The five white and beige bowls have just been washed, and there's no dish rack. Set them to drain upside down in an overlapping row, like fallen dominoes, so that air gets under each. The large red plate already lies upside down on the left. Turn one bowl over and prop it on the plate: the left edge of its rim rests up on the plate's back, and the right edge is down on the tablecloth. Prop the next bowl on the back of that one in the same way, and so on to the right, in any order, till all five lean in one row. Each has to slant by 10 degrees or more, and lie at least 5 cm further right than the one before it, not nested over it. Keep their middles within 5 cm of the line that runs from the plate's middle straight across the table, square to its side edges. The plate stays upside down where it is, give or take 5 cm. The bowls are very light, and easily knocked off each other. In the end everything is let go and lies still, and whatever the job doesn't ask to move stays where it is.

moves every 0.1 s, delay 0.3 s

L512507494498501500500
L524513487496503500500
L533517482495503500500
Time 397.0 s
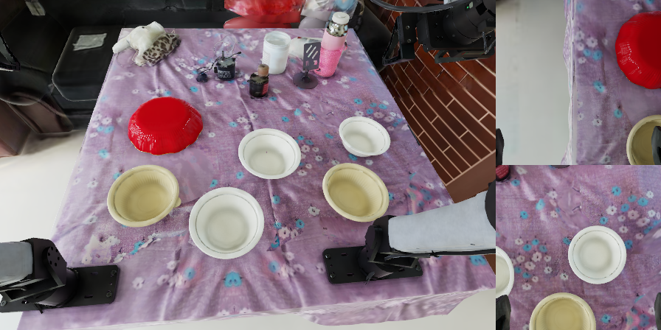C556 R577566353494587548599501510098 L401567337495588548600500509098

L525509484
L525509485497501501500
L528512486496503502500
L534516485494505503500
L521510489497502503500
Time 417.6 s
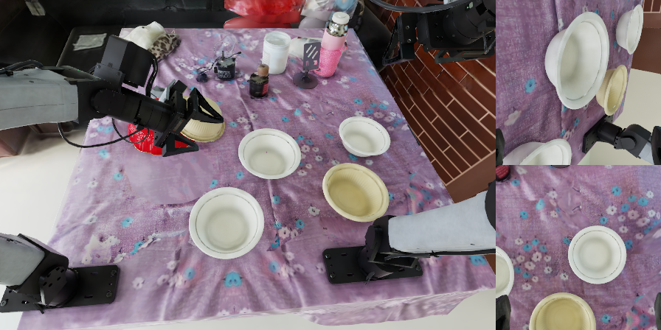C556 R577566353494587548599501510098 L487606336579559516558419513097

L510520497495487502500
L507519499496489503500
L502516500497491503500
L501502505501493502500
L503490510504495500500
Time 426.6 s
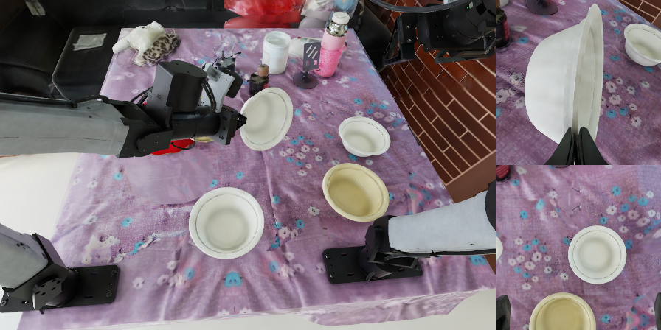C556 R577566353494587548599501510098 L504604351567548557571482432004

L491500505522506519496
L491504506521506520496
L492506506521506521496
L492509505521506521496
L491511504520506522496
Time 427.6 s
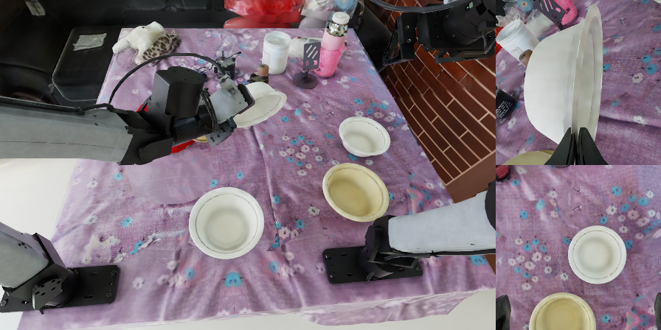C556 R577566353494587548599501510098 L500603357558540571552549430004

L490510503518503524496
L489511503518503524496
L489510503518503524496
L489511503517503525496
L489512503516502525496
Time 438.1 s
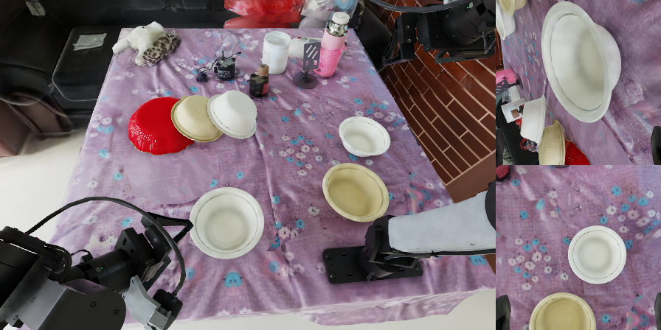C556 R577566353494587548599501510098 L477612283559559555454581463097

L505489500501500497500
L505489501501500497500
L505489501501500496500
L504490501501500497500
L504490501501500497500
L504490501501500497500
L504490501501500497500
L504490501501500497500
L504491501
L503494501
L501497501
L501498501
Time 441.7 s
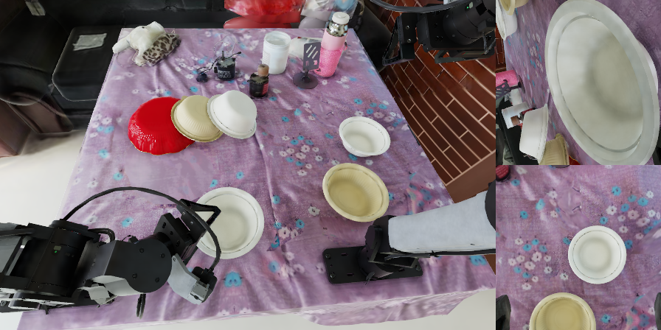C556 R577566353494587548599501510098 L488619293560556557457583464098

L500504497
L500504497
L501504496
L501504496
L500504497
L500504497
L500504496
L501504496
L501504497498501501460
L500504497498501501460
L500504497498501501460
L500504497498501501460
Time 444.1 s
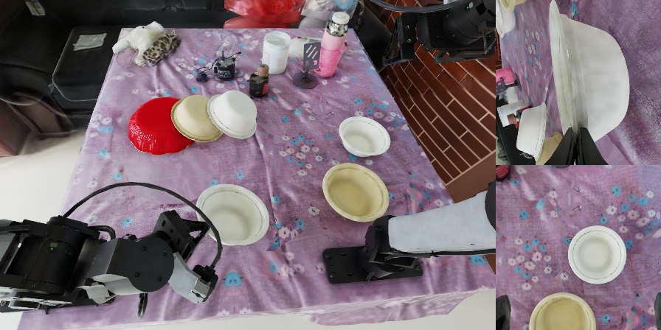C556 R577566353494588548599501510098 L489614293560557556464582456004

L515486516486482480496
L515487517486482480496
L515488517486482480496
L516490517486483480496
L516490518486483480496
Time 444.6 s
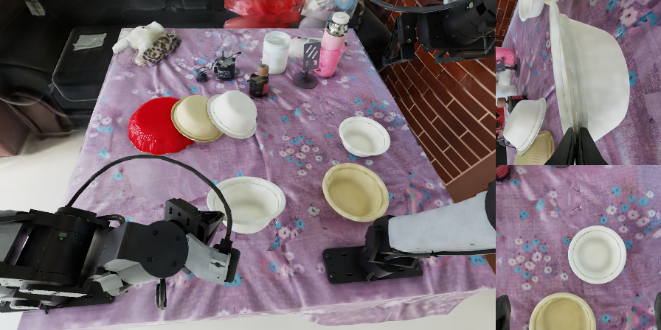C556 R577566353494588548599501510098 L496608297561553560493578438004

L515491519486484480496
L515491519486484480496
L514492520486484479496
L515493521487484479496
L514493522487484479496
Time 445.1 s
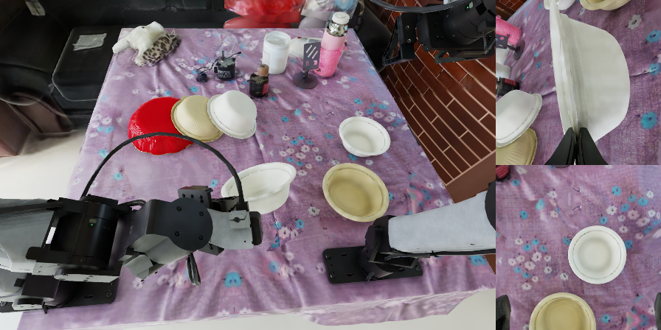C556 R577566353494588548599501510098 L503605303560549564525565428004

L513494522487485479496
L513494523487485479496
L512494524488485479496
L512495524488485478496
L511496525488486478496
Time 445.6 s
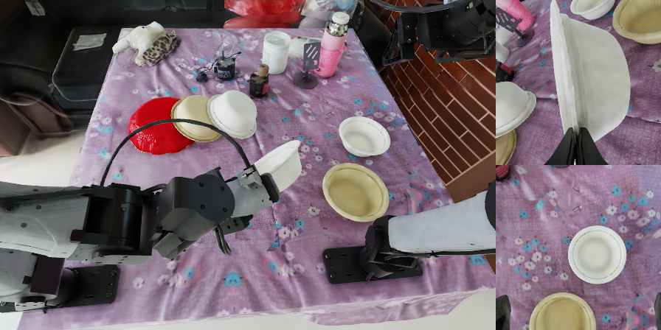C556 R577566353494588548599501510098 L509603311558544568553543427004

L511496526488486478497
L510497526488486478496
L510497526489486478497
L508498527489487477497
L507499528489487477497
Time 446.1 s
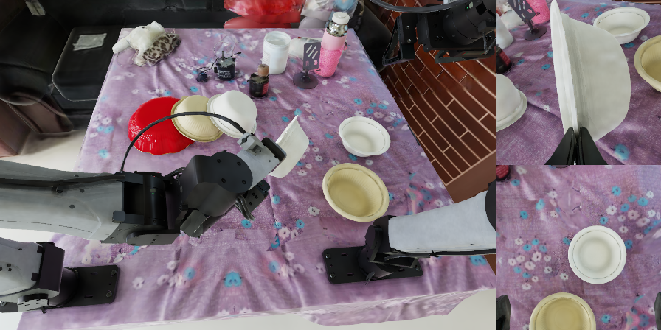C556 R577566353494588548599501510098 L515601321556538573574516435004

L506500529489487478497
L506500529489487477497
L506500529489487477497
L505500530490488477497
L504501530490488476497
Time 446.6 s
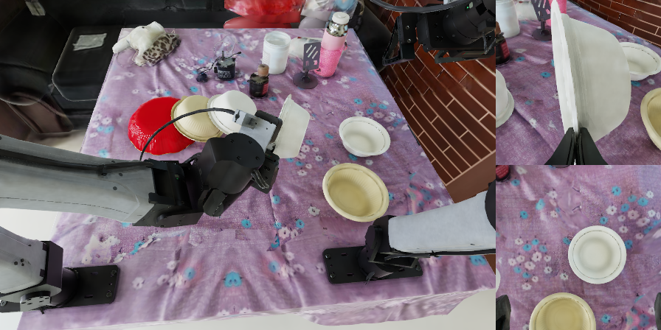C556 R577566353494588548599501510098 L519600332553532579585482450004

L502503531490488476497
L501504531491489476497
L501505531491489476497
L500506531491489476497
L499507531491490476497
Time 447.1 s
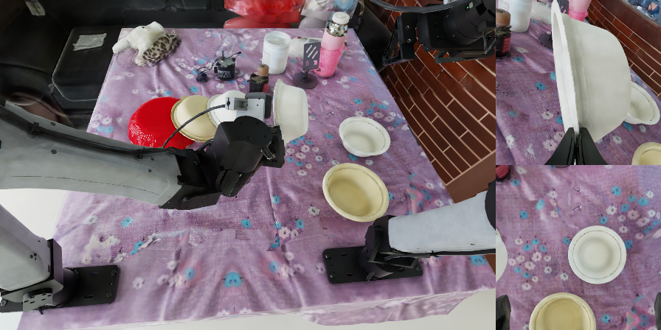C556 R577566353494588548599501510098 L521600343549526583582454466004

L498509532492490476497
L497511532492490476497
L496516532492491476497
L495519531493491476497
L495516522494494483497
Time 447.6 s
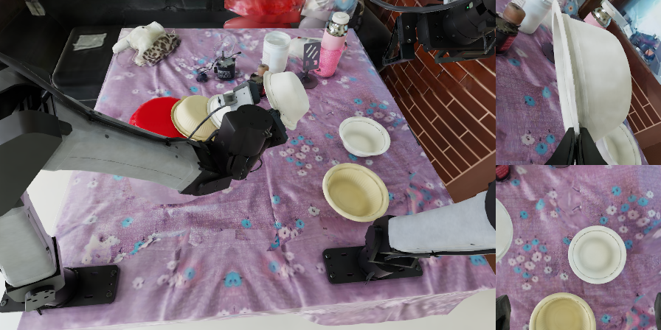C556 R577566353494588548599501510098 L522602356544520588567428483004

L495519515495496488497
L496516511497497490497
L496519511498497492497
L495520510498497494497
L495517509498498495497
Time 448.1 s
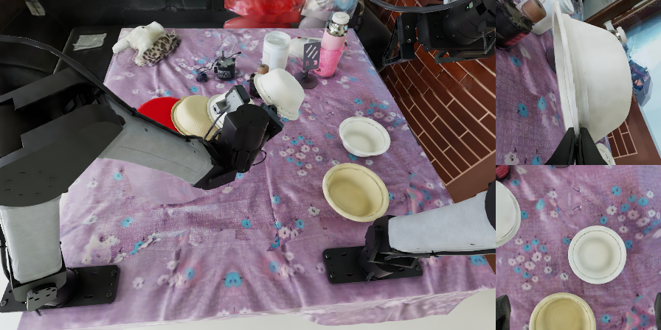C556 R577566353494588548599501510098 L521608364541515590549413493004

L495513508498498496497
L495511508499498497497
L496510507499498497497
L498508504500499499497
L499506500
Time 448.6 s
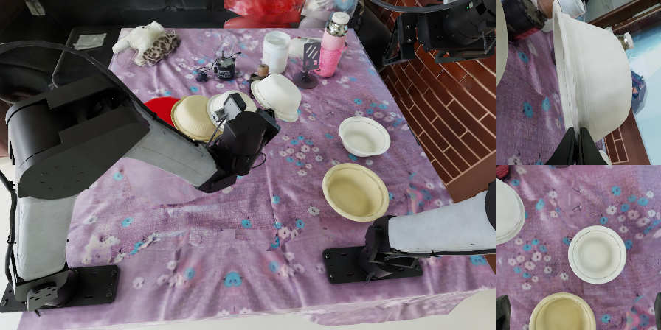C556 R577566353494588548599501510098 L521614366539515591543410496004

L499504500
L499504500
L498504501
L498504501
L498504501
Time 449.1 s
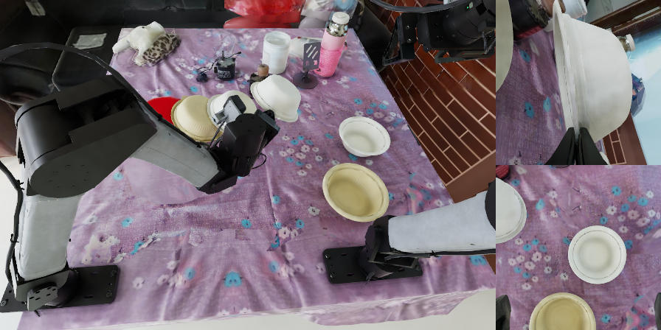C556 R577566353494588548599501510098 L521614366539514591542409496004

L498504501
L498504501
L498504501
L499504500
L499502500
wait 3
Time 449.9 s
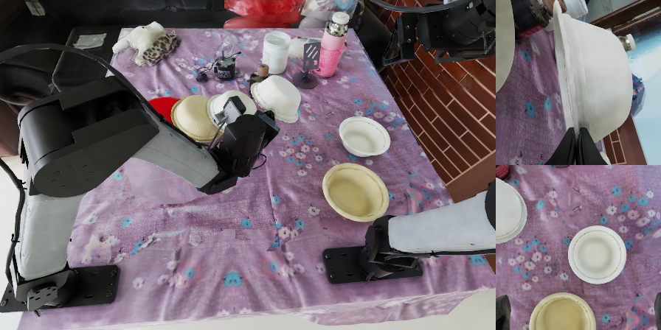C556 R577566353494588548599501510098 L521615366539514591542409496004

L495512497499500503497
L491521494498500504497
L489528492497500505497
L488530492497500506497
L490526494498500505497
L492519495499500504497
L493517495499500504497
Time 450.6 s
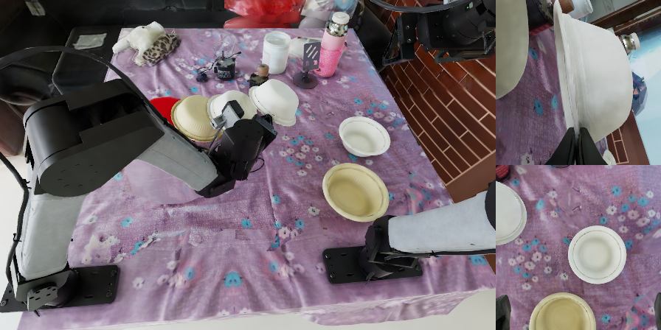C556 R577566353494588548599501510098 L519620365539516591543410497004

L498506499500500502497
L502496502501500500497
L502494502501500500540
L502494502501500500540
L501497501501500500534
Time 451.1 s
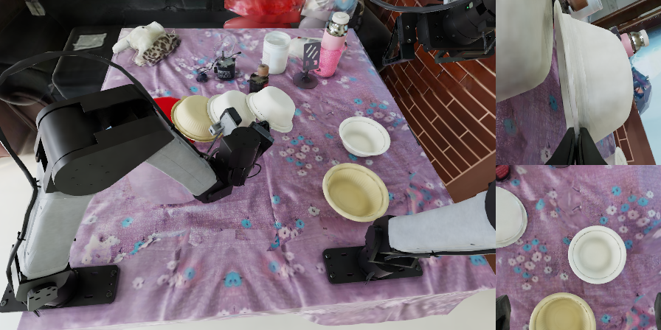C556 R577566353494588548599501510098 L518623365539516591543410497004

L501497501501500500511
L501497501501500501505
L501498501
L500498501
hold
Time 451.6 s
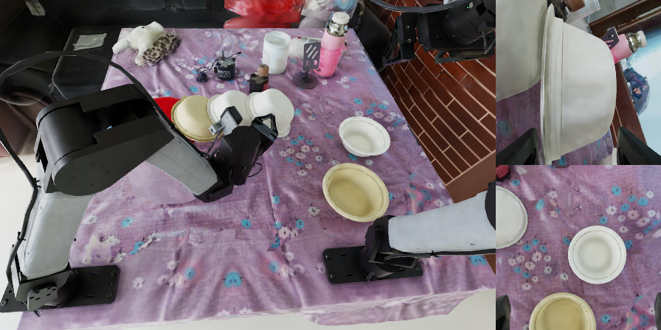C556 R577566353494588548599501510098 L519622365539515591542409496053

hold
hold
hold
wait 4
L495495494500499499500
L489491488
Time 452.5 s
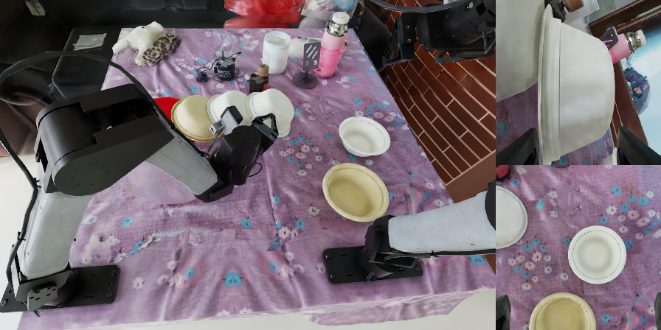C556 R577566353494588548599501510098 L519621365539515591543410496053

L486490482
L485486479
L505466475498505495540
L524451471496511494540
L534452467493516493523
L539460465491519492506
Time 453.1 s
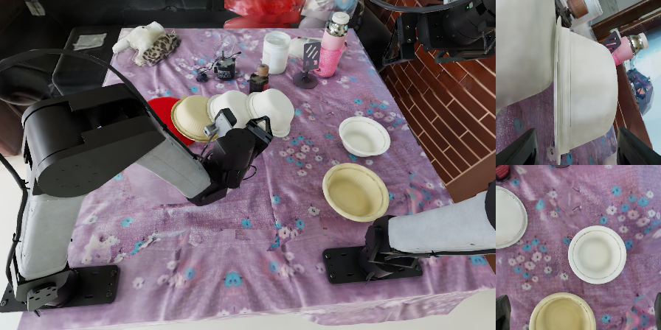C556 R577566353494588548599501510098 L516620361539517591546411497074

L532475471492516493500
L530483468490516493500
L531485464488517494500
L527482468490515493500
L528476465490516492500
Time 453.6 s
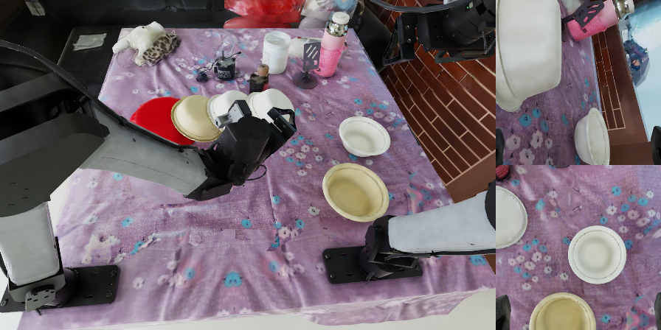C556 R577566353494588548599501510098 L526612351553527580546411500097

L527478460487516494500
L522480465489514494500
L522477461488514493500
L520479457486515495500
L517479462488513495500
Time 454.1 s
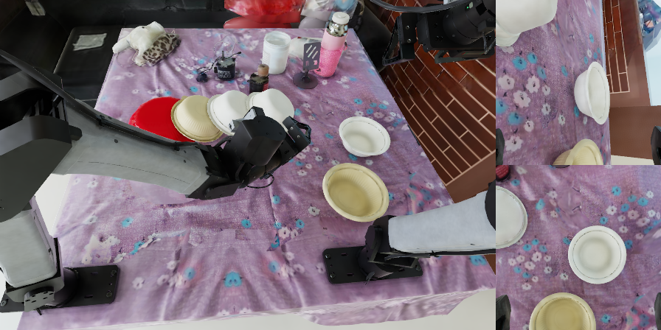C556 R577566353494588548599501510098 L535611338566540563548412506097

L518476459487513494500
L515478458486513496500
L513479461487512496500
L515484467489510495500
L515491473490508496500
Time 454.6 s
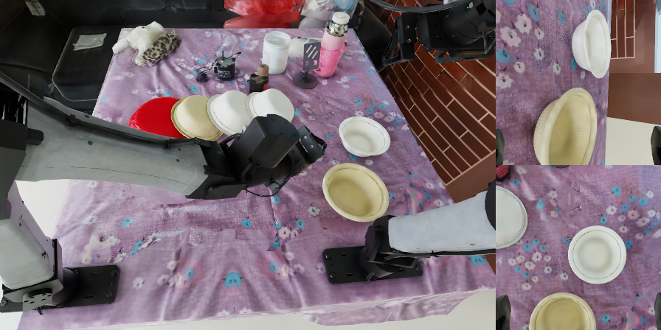C556 R578566353494588548599501510098 L539611327572551547552416512097

L514498476490507498500
L513503479491506500500
L511507482492505501500
L509511483492504501500
L508511484493503501500
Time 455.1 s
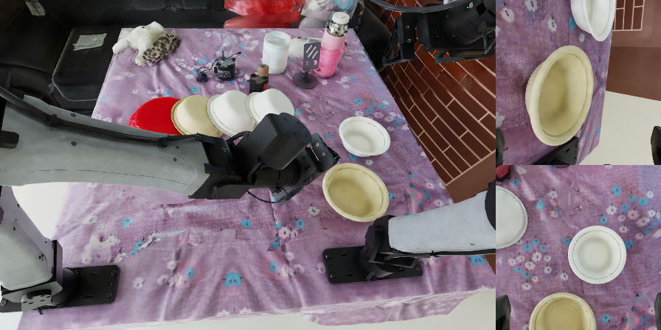C556 R578566353494588548599501510098 L543608319577554535552416516098

L508509485493503501500
L507507486494503501500
L506506488495503501500
L505503491497502500500
L504502493498501500500
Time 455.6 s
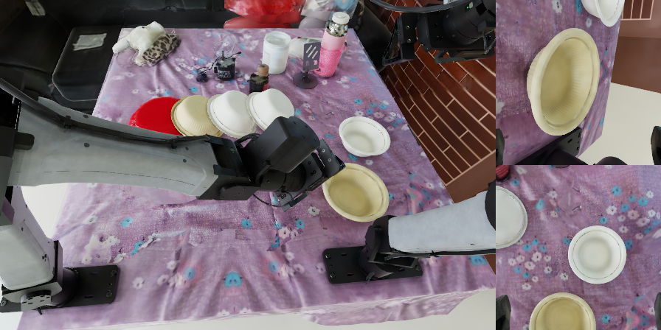C556 R578566353494588548599501510098 L545611316577557530554418518098

L504501493
L504501493
L503502493
L503504493
L503504492
L503504492
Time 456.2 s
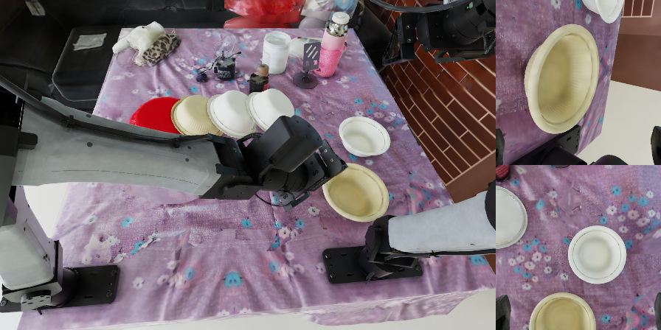C556 R578566353494588548599501510098 L546611316577557529554418518098

L503504493
L503503492
L503503492
L503503492
L503503492
L503503492
L502503494
L501502497
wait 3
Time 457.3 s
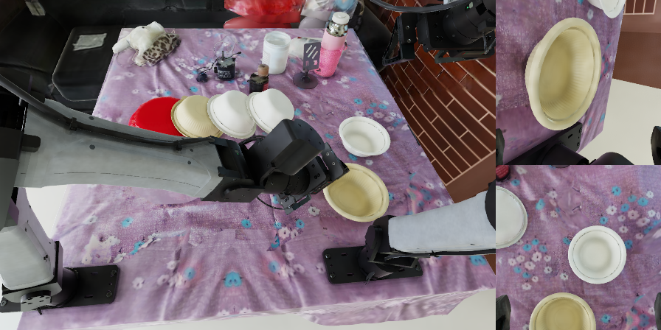C556 R578566353494588548599501510098 L547611314577558528555418519098

L511508502
L519514505
L522517505499499500500
L519515504
L517507504
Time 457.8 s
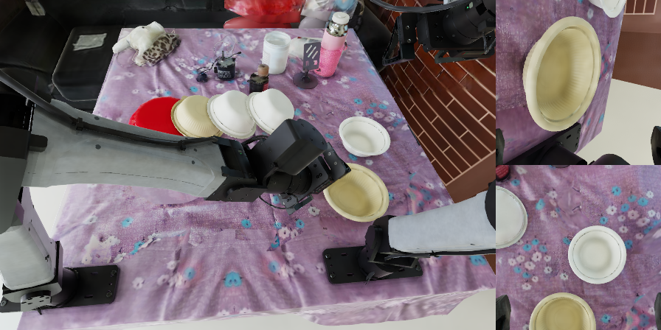C556 R578566353494588548599501510098 L550614315576558527555419519098

L514504504
L512504504
L509504504
L508503503
L508503503
